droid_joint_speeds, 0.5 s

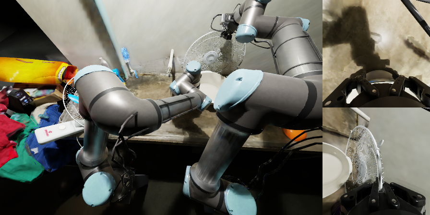R joints 74 -58 59 -127 -77 77, 870 -328 380, 62 5 -78, 79 0 62, 9. L joints 43 -56 88 -137 -93 10, 590 -181 85, 14 -21 -97, 84 54 0, 87. Camera 71 -1 772, 51 8 -86, 7 -100 -5

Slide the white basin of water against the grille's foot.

[0.00, 0.00, 0.02, -0.02, 0.00, 0.00, 1.00, 0.00, 0.00, 0.00, 0.00, 0.00, 0.00, 0.00]
